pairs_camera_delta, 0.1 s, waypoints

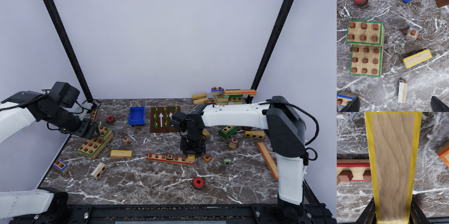R 103 198 689, 1 76 65, 99 9 -12, 31. L -322 83 620, 13 44 89, 96 15 -22, 83. Camera 660, -1 -76 -65

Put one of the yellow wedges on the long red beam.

R: position x=+0 y=+4 z=+8 rotation rx=+0.0 ry=-0.5 rz=+0.2 grip=-31 | L: position x=+0 y=+0 z=+0 rotation rx=-0.4 ry=-0.3 rz=+0.4 grip=+1
